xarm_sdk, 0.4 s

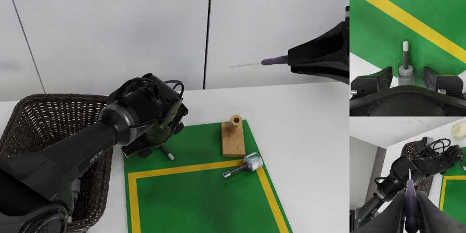R 336 -210 326, 48 77 -43, 19 -57 -80, 10. L 493 -37 27, 43 -3 -90, -46 85 -25, 52. Camera 5 -9 583, 70 -10 -71, -14 -99 0
right.set_servo_cartesian([336.2, -210.1, 326.4, -118.0, -24.7, -19.5])
right.set_gripper_position(88)
left.set_servo_cartesian([492.9, -37.1, 27.1, -164.5, 20.7, -145.9])
left.set_gripper_position(440)

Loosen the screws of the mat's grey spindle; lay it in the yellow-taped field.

right.set_gripper_position(0)
left.set_servo_cartesian([504.7, -34.6, 25.1, -162.9, 21.1, -145.2])
left.set_gripper_position(431)
